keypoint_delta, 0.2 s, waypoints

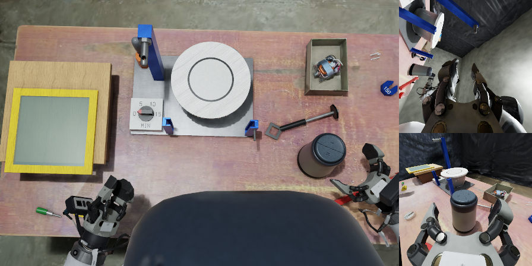R 357 904 92, -68 0 73, 73 4 68, 119. L -179 833 34, 38 -10 92, -53 -84 13, 27. Camera 1067, 0 98 17, 100 0 0

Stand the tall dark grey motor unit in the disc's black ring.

R498511494496499497502502504 L485489502498496500503503498
